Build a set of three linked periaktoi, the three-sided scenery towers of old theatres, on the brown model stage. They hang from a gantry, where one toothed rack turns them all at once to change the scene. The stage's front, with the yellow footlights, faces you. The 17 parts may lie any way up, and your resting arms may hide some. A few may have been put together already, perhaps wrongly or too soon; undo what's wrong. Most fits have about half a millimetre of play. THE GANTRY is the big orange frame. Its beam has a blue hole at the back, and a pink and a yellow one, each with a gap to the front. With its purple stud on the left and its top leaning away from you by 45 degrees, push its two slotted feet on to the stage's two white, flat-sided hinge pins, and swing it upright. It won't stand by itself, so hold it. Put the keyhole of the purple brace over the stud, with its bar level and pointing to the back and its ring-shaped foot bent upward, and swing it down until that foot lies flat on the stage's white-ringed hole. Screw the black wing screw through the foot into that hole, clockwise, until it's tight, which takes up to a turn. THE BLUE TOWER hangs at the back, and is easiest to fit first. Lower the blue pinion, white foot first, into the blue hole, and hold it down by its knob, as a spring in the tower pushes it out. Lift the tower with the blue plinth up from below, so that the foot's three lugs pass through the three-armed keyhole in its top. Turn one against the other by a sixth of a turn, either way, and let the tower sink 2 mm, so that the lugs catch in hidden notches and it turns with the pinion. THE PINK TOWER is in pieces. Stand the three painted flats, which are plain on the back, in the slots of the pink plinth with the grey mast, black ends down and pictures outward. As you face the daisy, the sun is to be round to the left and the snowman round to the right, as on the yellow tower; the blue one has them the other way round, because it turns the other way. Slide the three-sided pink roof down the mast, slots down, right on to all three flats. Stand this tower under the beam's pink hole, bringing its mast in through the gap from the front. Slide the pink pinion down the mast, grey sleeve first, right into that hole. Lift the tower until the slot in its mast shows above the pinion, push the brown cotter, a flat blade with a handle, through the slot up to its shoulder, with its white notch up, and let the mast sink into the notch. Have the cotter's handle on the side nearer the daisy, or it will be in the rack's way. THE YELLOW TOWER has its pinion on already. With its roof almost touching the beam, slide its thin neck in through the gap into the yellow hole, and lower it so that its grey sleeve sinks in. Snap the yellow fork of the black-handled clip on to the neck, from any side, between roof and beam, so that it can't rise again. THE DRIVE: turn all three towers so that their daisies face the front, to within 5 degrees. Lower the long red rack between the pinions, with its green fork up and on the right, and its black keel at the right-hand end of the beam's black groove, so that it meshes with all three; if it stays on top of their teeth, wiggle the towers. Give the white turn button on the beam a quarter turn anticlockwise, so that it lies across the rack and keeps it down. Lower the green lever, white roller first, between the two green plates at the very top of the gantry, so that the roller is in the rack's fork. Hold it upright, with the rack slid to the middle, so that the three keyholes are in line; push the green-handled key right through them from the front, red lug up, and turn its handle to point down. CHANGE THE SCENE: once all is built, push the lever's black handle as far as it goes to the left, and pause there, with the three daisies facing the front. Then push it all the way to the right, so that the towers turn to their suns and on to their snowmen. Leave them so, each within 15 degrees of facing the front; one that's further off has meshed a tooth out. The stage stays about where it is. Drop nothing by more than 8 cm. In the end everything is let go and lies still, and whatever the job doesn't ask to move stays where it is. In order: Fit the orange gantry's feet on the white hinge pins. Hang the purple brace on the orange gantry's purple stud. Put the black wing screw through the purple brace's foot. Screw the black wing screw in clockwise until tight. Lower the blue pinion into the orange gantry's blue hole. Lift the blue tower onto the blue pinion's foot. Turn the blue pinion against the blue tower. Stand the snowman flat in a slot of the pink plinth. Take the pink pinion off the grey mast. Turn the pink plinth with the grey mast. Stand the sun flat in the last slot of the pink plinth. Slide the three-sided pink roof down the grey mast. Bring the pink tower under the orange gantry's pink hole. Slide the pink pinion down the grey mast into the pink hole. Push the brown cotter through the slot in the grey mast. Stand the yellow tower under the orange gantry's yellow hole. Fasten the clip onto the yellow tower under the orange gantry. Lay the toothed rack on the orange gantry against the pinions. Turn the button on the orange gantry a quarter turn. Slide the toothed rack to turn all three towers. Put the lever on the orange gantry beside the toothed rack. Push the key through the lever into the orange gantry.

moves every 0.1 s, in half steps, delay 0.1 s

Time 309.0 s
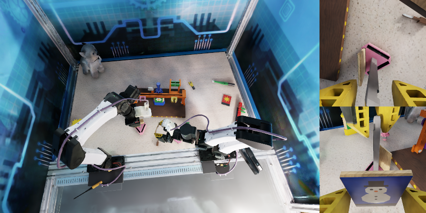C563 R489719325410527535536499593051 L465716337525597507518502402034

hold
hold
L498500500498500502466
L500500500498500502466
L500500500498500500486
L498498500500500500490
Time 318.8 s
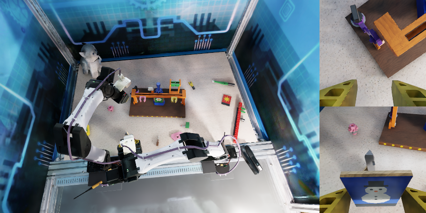C563 R454711305477552582597504524051 L443708371524590536580503440034

R497544534532514477490 L517478532511510489500
R499544532530510476490 L518478530511508489500
R506542529528508476490 L514484523509506491500
R512536529526506478490 L509490515504504494500
R514530529524504478490 L505494508
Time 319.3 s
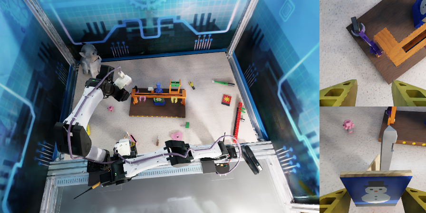C563 R449721306485547587599501516051 L445706374529588539578502438034

R516526527524502478490 L502498504
R516522527524502478490
R518522526522500478490
R520520526522500478490
R522522526522500478490
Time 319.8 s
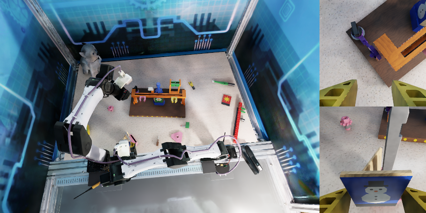C563 R448726307487546588599500515051 L446705375530587539577502437034

R522526526522500476490
R522528526522500476490
R522528526520500476490
R522522524520500478490
R522516524520500478490
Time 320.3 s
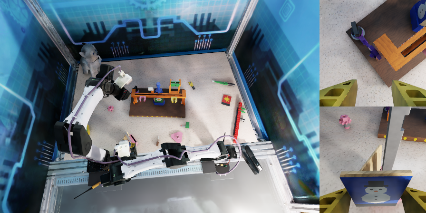C563 R448727307488545588599499514051 L446705375530587539577502437034

R522516524520500478490
R522516524520500478490
R522516524520500478490
R522512522518498479490
R519502516513498483490
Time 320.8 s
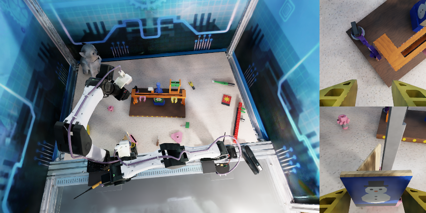C563 R449730308489542590599495514051 L446705375530587539577502437034

R513494509509498487490
R506488504505498492490
R504492500
R500496500
hold
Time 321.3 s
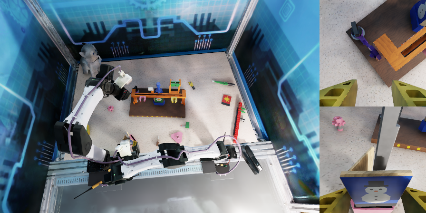C563 R451730310491538592598488514051 L446705375530587539577502437034

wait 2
R498502498498500504490
R496504498
R500502500
R502500500
R498504500
R490504497497500508490
R482502496495500516490
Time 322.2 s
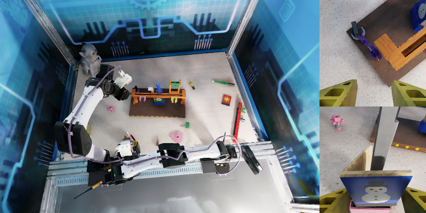C563 R452730310492538592598486514051 L446705375530587539578502437034

R474504494494500522490
R476504494494500520490
R482502496494500520490
R488502497494500520490
R498502500496500518490
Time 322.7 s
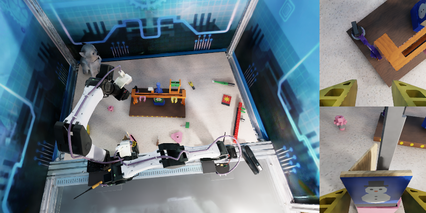C563 R450731310490538592599492514051 L446705375530587539578502437034

R504500498493502515490
R508504499491502515490
R510506497489502513490
R508506497489502511490
R503504494487504509490
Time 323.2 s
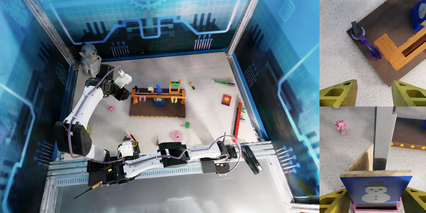C563 R451732311487535593599495515051 L446705375530587539578502437034

R501502494487504509490
R501502494487504509490
R501502494487504509490
R501502494487504509490
R501502494487504509490
R501500494489502507490
R500494498495502508490
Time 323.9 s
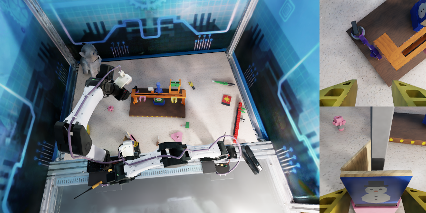C563 R452733310488538592599496514051 L446705375530587539578502437034

R498486498499500506490
R496486500
R496488500
R496490500
R498492500
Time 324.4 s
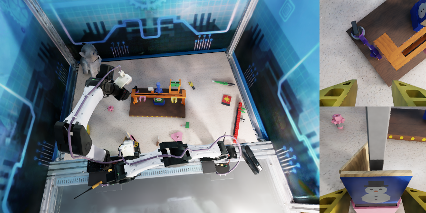C563 R452733310488540591599499514051 L446705375530587539578502437034

R498494500
R498500500
R498506498502500502490
R498506498
R500512498
R500516496
R500516496
R500514496
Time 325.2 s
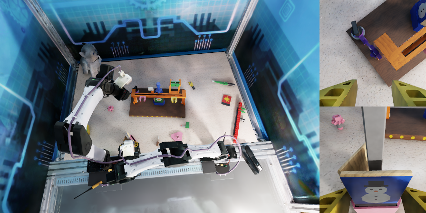C563 R452733310488540591599501513051 L446705375530587539578502437034

R502514498
R502514498
R502514496
R500512496
R502510498
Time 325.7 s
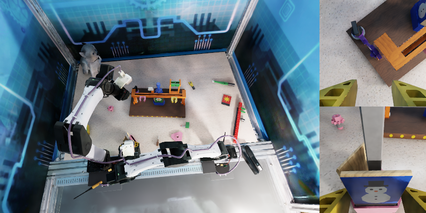C563 R452734310488540591599501513051 L446705375530587539578502437034

R502510500
R502510502
R502508500
R502508502
R502508500
R500508502
R500508500
R500508500
R500508500
R500508500
R500506500
R500504500
hold
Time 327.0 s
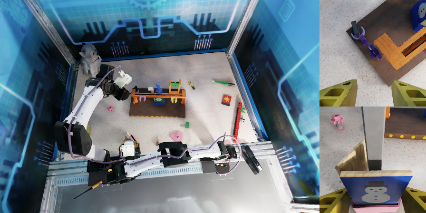C563 R452735310488539591599500513051 L446705375530587539578502437034

hold
hold
R500498500500500500515
R500498500500500500515
R500498500500500500514
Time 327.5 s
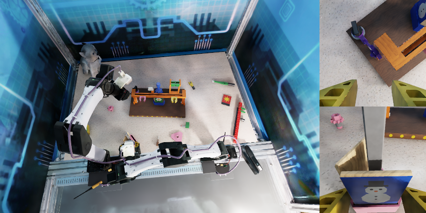C563 R452735310488539591599500513058 L446705375530587539578502437034

hold
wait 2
R511484491500502496500
R523470484501504492500
R514468471500502496500
R506478458498498500500
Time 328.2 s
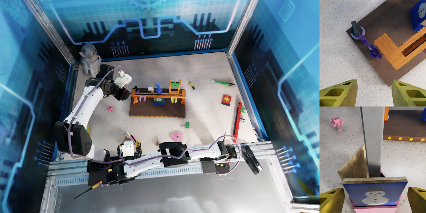C563 R452732310489539592599501512065 L446705375530587539578502437034

R506484456
R511486461
R512476477493492483500
R511468489488484473500
R532438503487478465500
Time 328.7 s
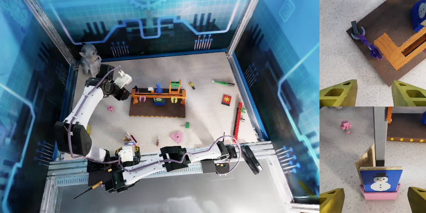C563 R451728303486538591599500516065 L446705375530587539578502437034

R547396510481474468500
R560364527478474476500
R565358542476474480500
R568382568478480480510
R569410586480486478510
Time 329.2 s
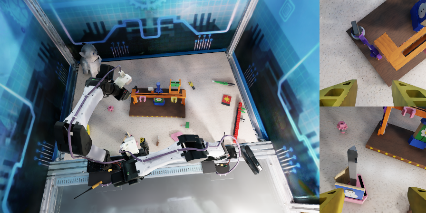C563 R463709308482547586593480530067 L446705375530587539578502437034

R555436585481490482506
R542450574483494489500
R531456563483494492500
R521468542484494499500
R520466546486498501500
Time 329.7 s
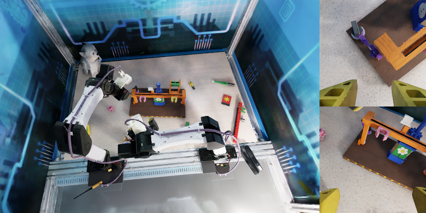C563 R473696325488554583590471532075 L446705375530587539578502437034

R522460552486502505500
R524454566485504507500
R518452552487502511500
R514440549489502515500
R510434551490504519500
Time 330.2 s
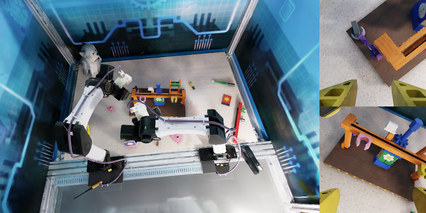C563 R479693338496558581590467529075 L446705375530587539578502437034

R515432561490506519500
R516440554491506517500
R520442554491504517500
R520442554491504517500
R524440566491506515500
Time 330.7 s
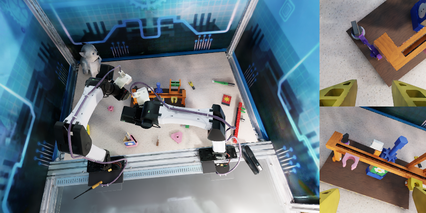C563 R481686350499560580593470523075 L445705375530587539578502437034

R520446550493504515500
R520454548493504513500
R522466550491502509500
R527466564489504509500
R520474552491504509500
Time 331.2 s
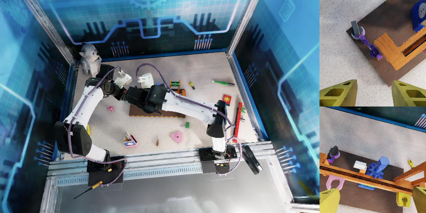C563 R486679363503561579595474516075 L445705375530587539578502437034

R520486550489502507500
R520498552488502503500
R525500562486504503500
R520498552490502505500
R524500548490502505500
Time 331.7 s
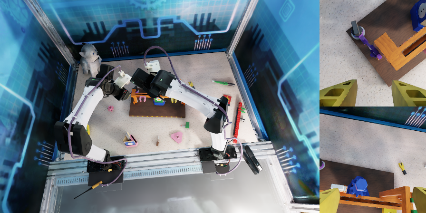C563 R495676376511564576596474508075 L445705375530587539578502437034

R528502547488500505500
R533504557487502507500
R526504548489502507500
R526508546489500507500
R528512545487500507500
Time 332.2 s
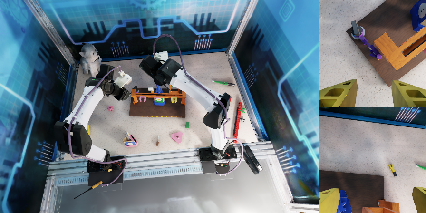C563 R505677387518568572596472502075 L445705375530587539578502437034

R538514553485500507500
R528508545489500509500
R531512541489500509500
R531516539487498509500
R540522546485500509500
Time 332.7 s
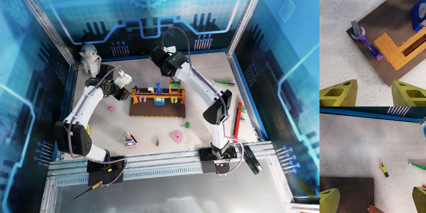C563 R514680395523572565596471498075 L445705375530587539578502437034

R531518539489500509500
R533520537487500509500
R533522533487498511500
R545528538485500511500
R533522533489500511500
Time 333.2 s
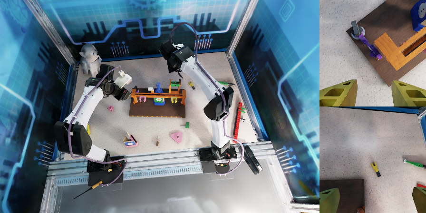C563 R526684402528577557595469495075 L445705375530587539578502437034

R536528529487500511500
R534536527485498511500
R546540530483500513500
R536534525487500511500
R539538519485498513500
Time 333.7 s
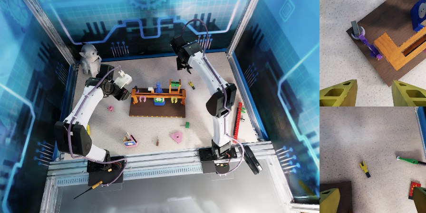C563 R538690408531582549595469491075 L445705375530587539578502437034

R539544515483498513500
R549552516481500514500
R537544515485500513500
R537550511483500515500
R538552507483498517500
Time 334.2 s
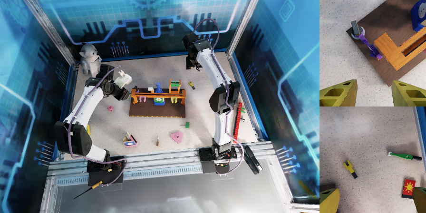C563 R551696411532586539595470488075 L445705375530587539578502437034

R548560504480500518500
R538548505485500517500
R536548505486500519500
R534552503486498521500
R544560498482500523500
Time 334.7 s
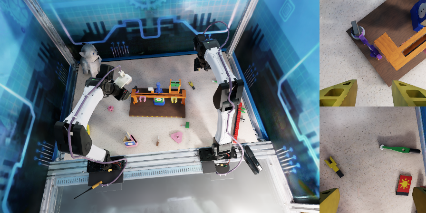C563 R563703410531591527595472487075 L445705375530587539578502437034

R534548505488500519500
R532550501490500521500
R531554495488500523500
R541560491488502527500
R530542501494502524500
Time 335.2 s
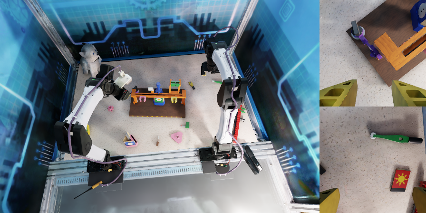C563 R574712407527595513596475485075 L445705375530587539578502437034

R530546497494504526500
R527552492492502527500
R535562485489504529500
R525552492494502526500
R525550488496504526500
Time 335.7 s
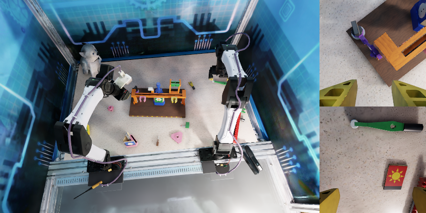C563 R586720402519598502596481480075 L445705375530587539578502437034

R523550484496506528500
R530558474493508532500
R526548482498508528500
R523546484498508524500
R513540487500506522500
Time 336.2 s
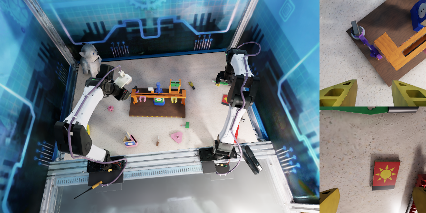C563 R596728395511599492595487473075 L445705375530587539578502437034

R509538487500506522500
R509536487500506522500
R507532491502506520500
R498526498505502516500
R492522499505502516500
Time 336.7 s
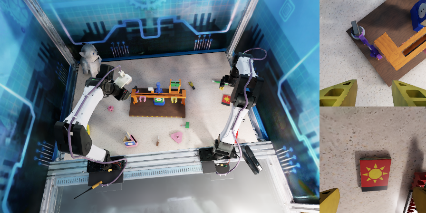C563 R601733391505599487594490468075 L445705375530587539578502437034

R492522503505502516500
R494522499505502516500
R496524498504504518500
R496522496504504518500
R494522497505502516500
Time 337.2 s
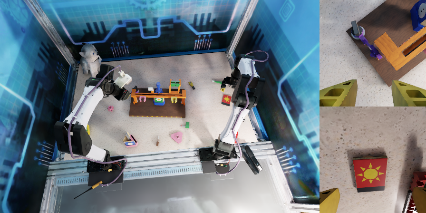C563 R603734389503599485594492466075 L445705375530587539578502437034

R490520501505500516500
R486518505507500515500
R483516509507500515500
R485514509507500515500
R485512509509500513500
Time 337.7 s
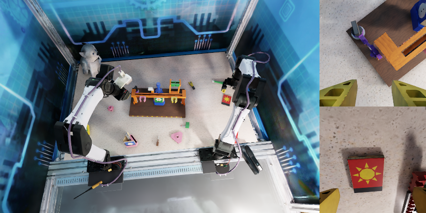C563 R604736387502599483593493465075 L445705375530587539578502437034

R485512509509500513500
R487508509507500513500
R491500509507500509500
R493498509506500504500
R496498506
